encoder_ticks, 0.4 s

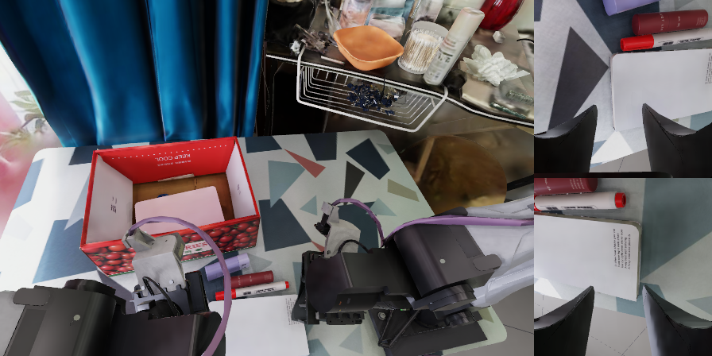R joints 89 64 33 -40 17 93, 22 -81 65, 30 32 -90, -8 -93 -35, 45. L joints -97 59 30 -42 -32 -93, 34 98 67, 49 -34 -80, -7 -93 35, 43. Camera -82 58 569, 60 -19 -78, -18 -98 10
3059,2772,2428,1591,2246,3111,45,944,2724,2389,1572,1687,989,43

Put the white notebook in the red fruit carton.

3065,2784,2391,1642,2247,3117,44,947,2761,2365,1638,1689,994,42
